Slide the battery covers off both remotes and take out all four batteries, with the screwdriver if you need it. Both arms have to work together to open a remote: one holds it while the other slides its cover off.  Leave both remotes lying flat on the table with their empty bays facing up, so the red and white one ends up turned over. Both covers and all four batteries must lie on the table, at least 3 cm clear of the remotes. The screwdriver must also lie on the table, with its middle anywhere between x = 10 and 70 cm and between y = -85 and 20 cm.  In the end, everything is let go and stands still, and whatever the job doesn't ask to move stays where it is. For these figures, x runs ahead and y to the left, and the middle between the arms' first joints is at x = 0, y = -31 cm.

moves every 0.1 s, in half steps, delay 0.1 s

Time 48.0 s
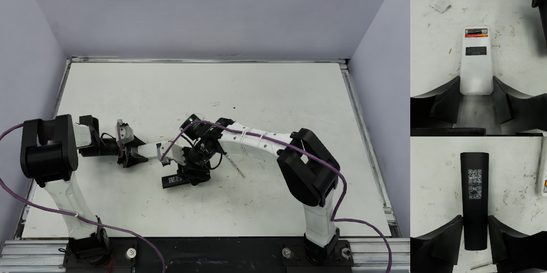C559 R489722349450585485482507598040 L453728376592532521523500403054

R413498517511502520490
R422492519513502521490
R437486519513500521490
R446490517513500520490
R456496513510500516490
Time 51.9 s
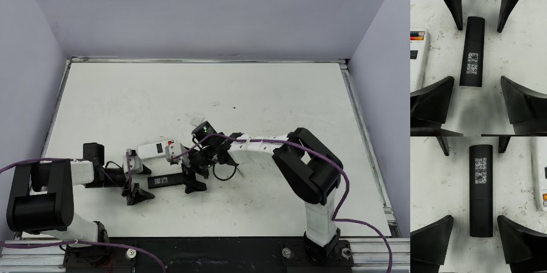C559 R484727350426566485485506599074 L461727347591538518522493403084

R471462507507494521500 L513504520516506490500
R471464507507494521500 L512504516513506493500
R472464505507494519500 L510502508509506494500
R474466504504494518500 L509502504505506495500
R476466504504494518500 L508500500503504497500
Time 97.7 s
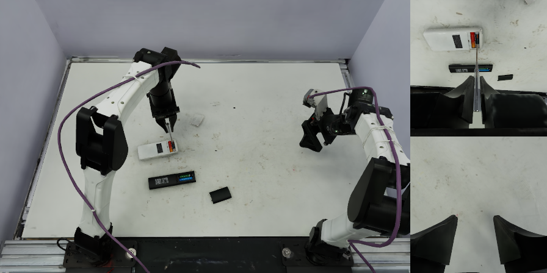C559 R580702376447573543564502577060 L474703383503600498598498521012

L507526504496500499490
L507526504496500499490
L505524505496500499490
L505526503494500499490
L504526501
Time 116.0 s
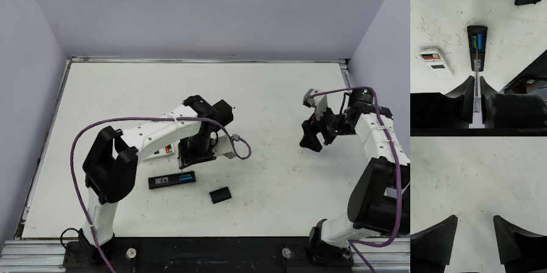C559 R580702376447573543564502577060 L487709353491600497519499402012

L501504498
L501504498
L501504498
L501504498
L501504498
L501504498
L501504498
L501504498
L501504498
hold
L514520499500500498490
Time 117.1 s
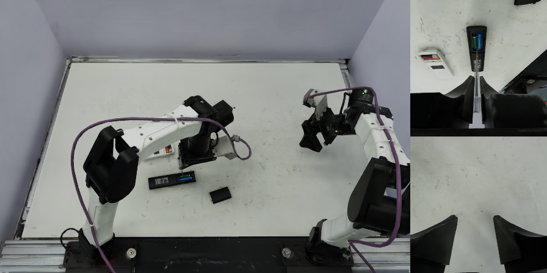C559 R580702376447573543564502577060 L487709353490599497519499402012

L527538500499502496490
L537556499496502493490
L548574501493502487490
L554588502490500484490
L562604500489498480490
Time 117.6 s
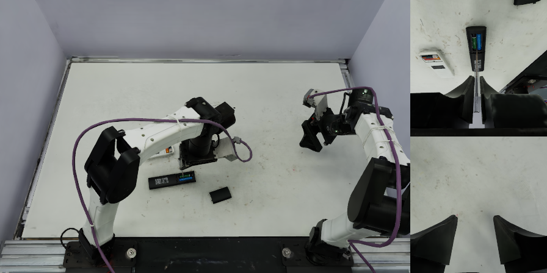C559 R580702376447573543564502577060 L487709353489599498517500401012

L564610499489498478490
L568618500488498476490
L564606501489498478490
L560592502492498477490
L560590502492498477490
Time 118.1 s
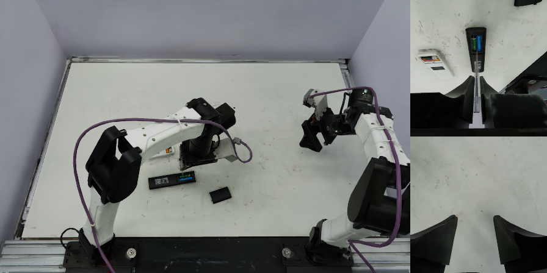C559 R580702376447573543564502577060 L487710353489599498517500401012

L558592501491498480490
L558594503491498480490
L558596501491498480490
L558592501491498480490
L558594501491498480490
L558594501491498480490
L557592499491498480490
L557592499491498480490
L553586481502498483490
L549582464516496488490
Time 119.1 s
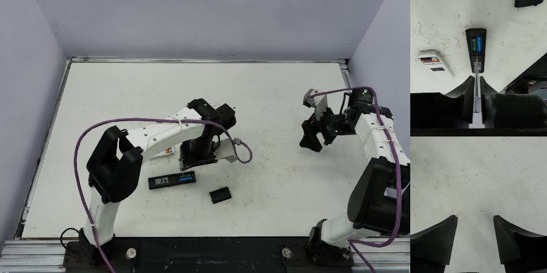C559 R580702376447573543564502577060 L487711353488599498517500401012

L550582449528496489490
L549584439535492492490
L547590437533486490490
L544596434526482490490
L540600437521480487490
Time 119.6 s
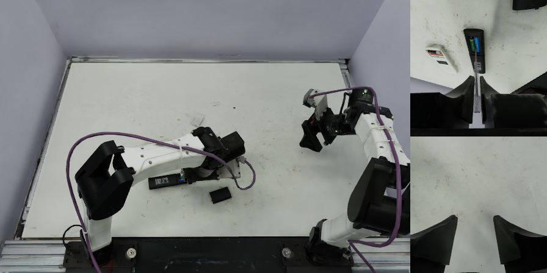C559 R580702376447573543564502577060 L488712346482594530509532406012

L540604437517478484490
L537606440514476480490
L536606442511476477490
L536608444506476474490
L536610446502474473490
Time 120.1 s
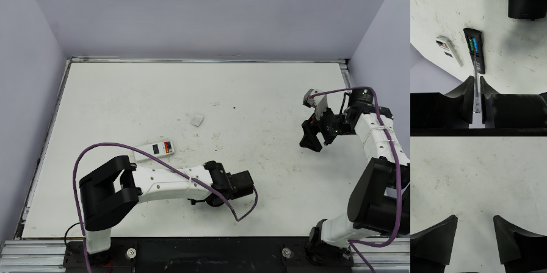C559 R580702376447573543564502577060 L489715341478581554504556417012

L534610451499474471490
L532608453497474470490
L529606456495474468490
L528604461494474466490
L528600462485474464490
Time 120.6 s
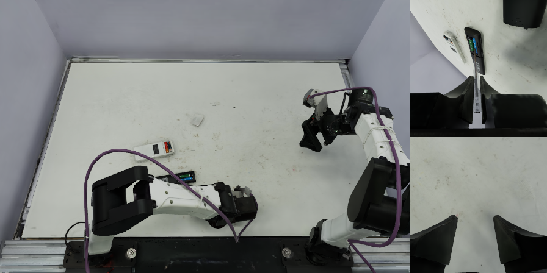C559 R580702376447573543564502577060 L490718338475567570501572431012

L527596465479476462490
L527594467472476461490
L529590464468476462490
L530586460466478463490
L530586460466478463490
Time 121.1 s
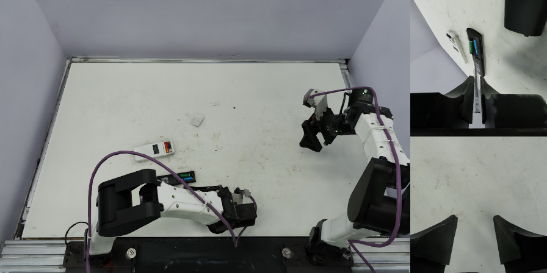C559 R580702376447573543564502577060 L490719339475563573502576435012

L530586460465478463490
L530586460465478463490
R500500500500500500464 L524560472467482467490
R500500500500500500464 L516532482470484470490
R500500500500500500473 L509496494472488478490
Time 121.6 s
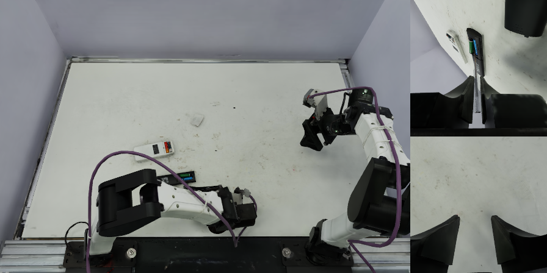C559 R580702376447573543564502577026 L490719339475563573503576435013

L501460506475492483490
L502446500477492483490
L502436491484494485490
L504422483491496488490
L502406483498498490490
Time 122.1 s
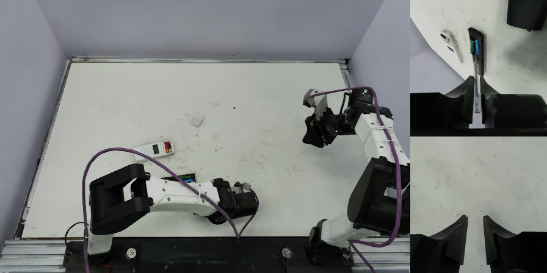C559 R580702376447573543564502577025 L490716338476574563509566426012

R480502494500494498500 L493386496504498489490
R458504489499490496500 L486374503505498486490
R427506480499482494500 L460398549499500469490
R403508474498476492500 L439430589493504454490
R396508469500474490500 L418464631488508441490
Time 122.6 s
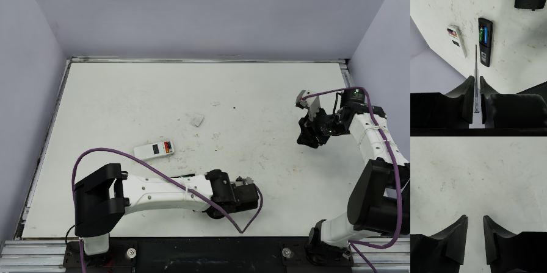C559 R573702375444574538558502581025 L489704338481578560512562423012

R399510473500476490500 L418484649486512433490
R403512472499478488500 L444496655489520429490
R403514474499478488500 L463502657491528426490
R404512476499480488500 L468502658492532424490
R404512478500480490500 L468498658494534423490
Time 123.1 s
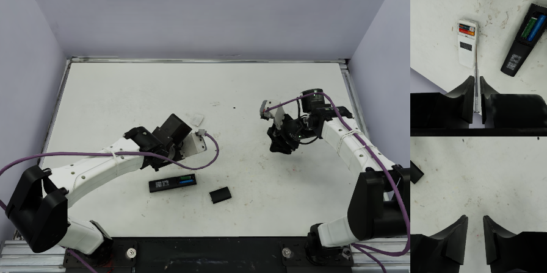C559 R551703369441577525538500592025 L466706363507589546535541416012

R405514480499480488500 L468496658496534423490
R403514482499480488500 L470492657496536423490
R401512489499480488500 L473482661499534420490
R396504496504480491500 L464478659499532420490
R395498498504480493500 L467476635504528421490
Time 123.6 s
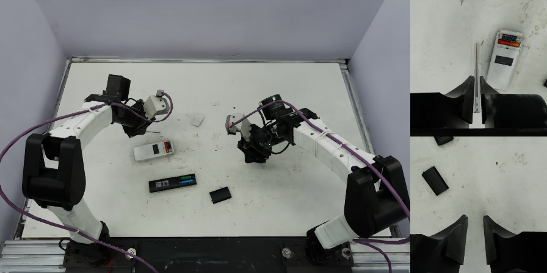C559 R531707361443581510519502598025 L452713392546582532541512410012

R394500496504480493500 L471478610506526421490
R394500494504480491500 L491490556515522416490
R393502493504480491500 L505496521524518412490
R394504488504478489500 L513498501534512410490
R395506484502478489500 L512498505542506408490
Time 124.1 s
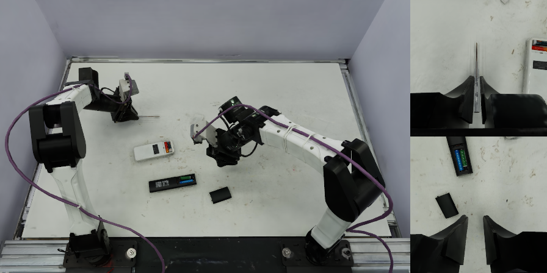C559 R509707358445583500500500600025 L445721408580554527536494407012

R403510482499478488500 L508498515539504431490
R407512481499476488500 L503492520532504453490
R429520486499484488500 L498480527527506475490
R448528488500488490500 L497482521521504487490
R474540494502496491500 L496492511514502490490
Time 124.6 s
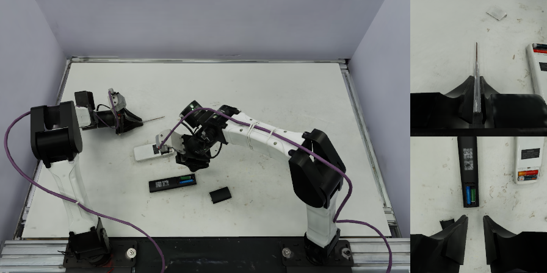C559 R489710354449585490484501599025 L446728408592522532533495406012

R485546499502500493500 L494500510508500492490
R489542505 L493504504504500493490
R489540507 L492508502
R495534503 L490508500
R496528501 L490508500
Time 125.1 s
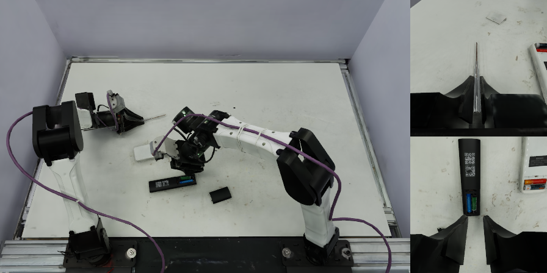C559 R486715353451586489482502598025 L447728409594516530531501405012

R498520500 L487508499494496501490
R500518500 L487508499494494501490
R502518500 L487508499494494501490
R502518500 L489508498494494501490
R504518499 L487508499494494501490
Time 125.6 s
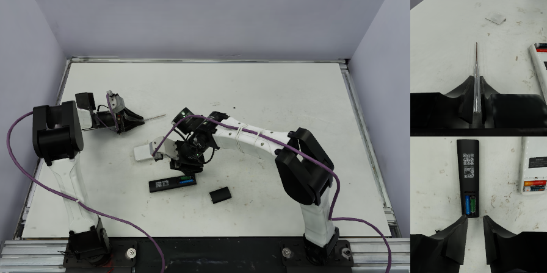C559 R486716353450586490482501598025 L447728409594516530531501405012

R504518499 L487508499494494501490
R502518500 L487508499494494501490
R502520500 L489508498494496501490
R502518500 L487508499494494501490
R502518500 L487508499494494501490
R504518499 L489508498494494501490
R504518499 L489508498494496501490
R504518499 L489508498494496501490
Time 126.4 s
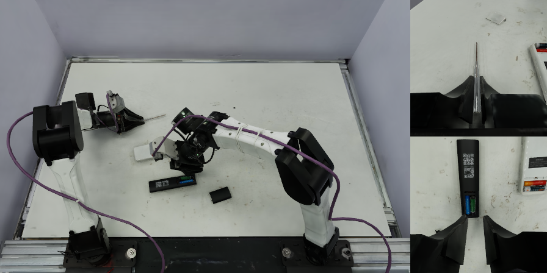C559 R486716353450586490482501598025 L447728409594516530531501405012

R502518500 L489508498494496501490
R504518499 L487508499494494501490
R501518498 L487508499494494501490
R501514498 L489508498494496501490
R500514498 L489508498494496501490
R502514500 L489508498494496501490
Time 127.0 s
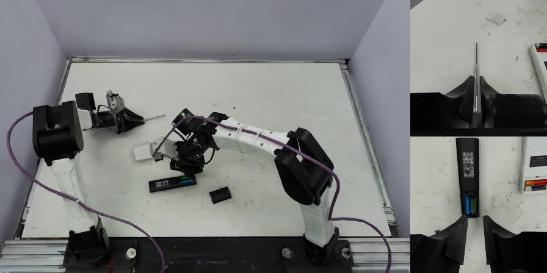C559 R486716353451586490482501598025 L447728409594516530531501405012

R502514500 L487508499494496501490
R502514500 L487508499494496501490
R502514500 L487508499494494501490
R502512500 L487508499494494501490
R500514498500500498500 L487508499492494502540
R497512495 L487508499494494501540
R494512493496498501500 L491476498494496501540
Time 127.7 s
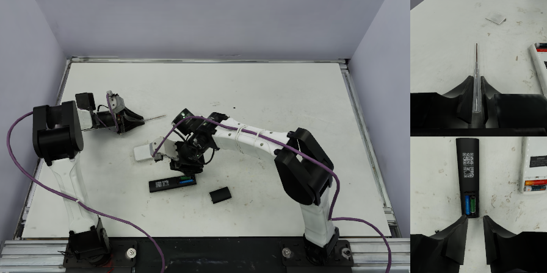C559 R486716353450586490482501598025 L447728409594515530530501405048

R489512490495498503500 L491444498496496501531
R487512487493496504500 L496400493498498500527
R482510486491496506500 L500354492502500501518
R481508482491494506500 L508356457506502507500
R479506482492494508500 L516378420509502510500
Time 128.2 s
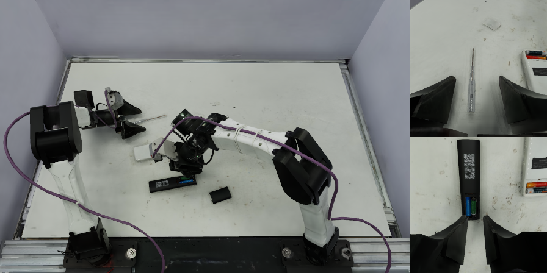C559 R485717353450586489481502598025 L448721407594516529530496405078

R477506483492494508500 L522428378505502513500
R477506483492494508500 L530476341497504513500
R482512486491496506500 L534500333495504515500
R485516487493496504500 L533502338498504517500
R487518491494498501500 L532498340502504518500
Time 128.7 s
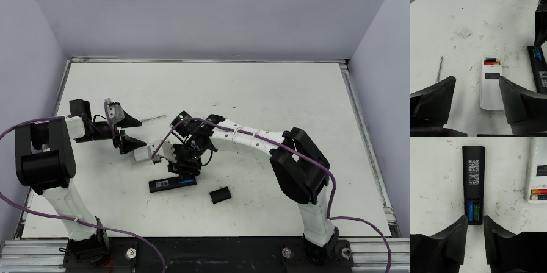C559 R483718351448584485479505598025 L453712382594522527528496404078

R490520492494498501500 L529496345504506518500
R490522492494498501500 L528502349504506518500
R490522492494498501500 L530510351502504518500
R490522492494498499500 L532530392501502514500
R492524492494498499500 L530544435500500510500
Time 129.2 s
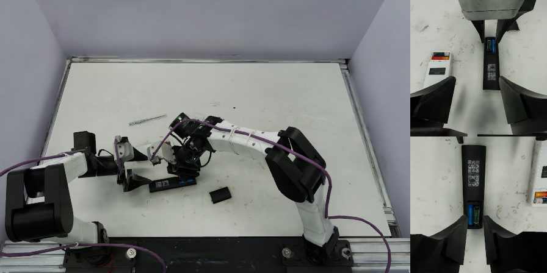C559 R483722351449584484479506598025 L460714351593530522524498403078

R492524492494498499500 L517548484
R490520492 L506548509501494504500
R490518494 L499536521505494503500
R490520494494498501500 L497530521509494502500
R492522492494498499500 L498524517508496500500
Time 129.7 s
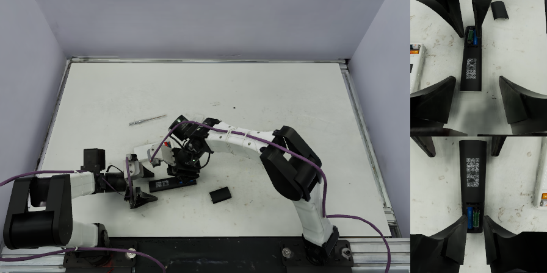C559 R483725351450585483479508597025 L464724343592534520522496403078

R494526491494498499500 L497522515508496500500
R492520492 L497516513508496500500
R492520494 L497510513506496501500
R492520494 L496506509504496501500
R492520494 L497504505
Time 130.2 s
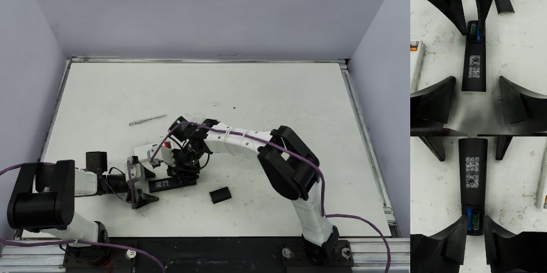C559 R482727351451585482479509597025 L464728345592532521522500402078

R494520493 L497504503
R494520493 L496504501497496503500
R496520493 L496504499497496503500
R498520492 L496504499497496503500
R499520494 L496504499497496503500
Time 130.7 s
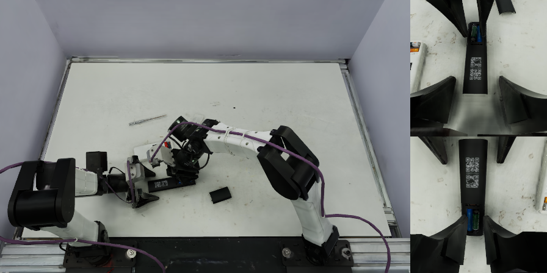C559 R482727351450584481479509597025 L464728346593532521522500402078

R499520494 L496504499497496503500
R501520494 L496504499497496503500
R501520494 L496504499497496503500
R501518494 L496504499497496503500
R501520494 L496504499
R501520494 L496504499
R501520494 L496504499
R501520494 L498504499
R501520494 L498504499
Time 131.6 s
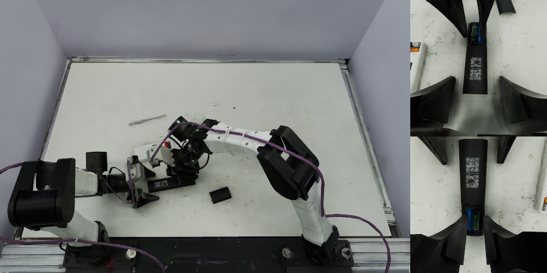C559 R482727351450584481479509597025 L464728346593531521523500403078

R501518494 L498504499
R501518494 L496504499
R502518493 L498504499
R502518493 L498504499
R502518493 L498504499
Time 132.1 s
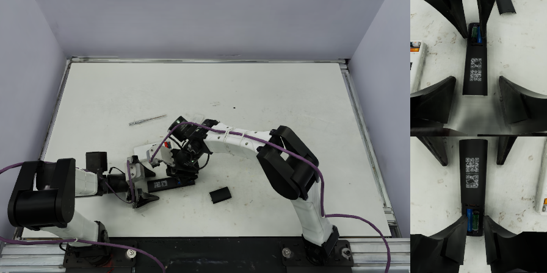C559 R481727351449584481478509597025 L464728346592531522523500403078

R502518493 L496504499
R502518493497500495500 L496504499
R502518493497500495500 L496504499
R502518493497500495500 L498504499
R513530487505502486475 L498504499499498504460
R524540480515506478475 L498504499499498504460
R524540480515506478477 L497504497497498503460
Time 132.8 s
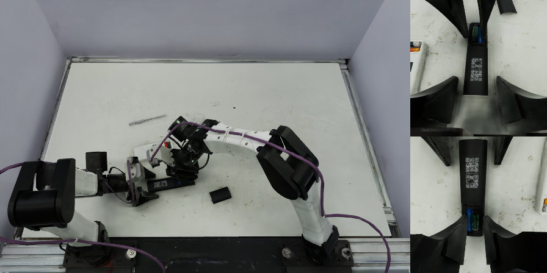C559 R481727351449584482479509597024 L464728346592532522523500403055

R524540482511504479478 L498504499499498502460
R530540478501502479492 L498504499499498502461
R529540477499502480492 L498504499499500502461
R529540477498502482492 L498504499499498502461
R529540477496500482492 L498504499
